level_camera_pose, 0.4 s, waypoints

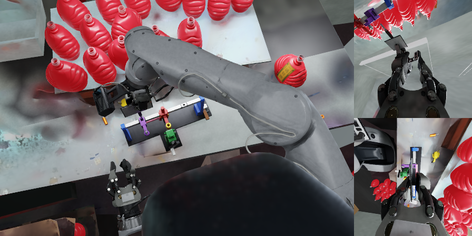R -120 785 303, -21 97 -14, -37 6 93, 14. L -167 807 133, -26 -14 96, -89 -35 -29, 20. Camera 1042, 0 95 32, 100 0 0
R470696326479597486463506593014 L458702283474486596411465471020

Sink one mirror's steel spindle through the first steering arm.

R470698325478597486464505593000 L458702283474486596411465471021
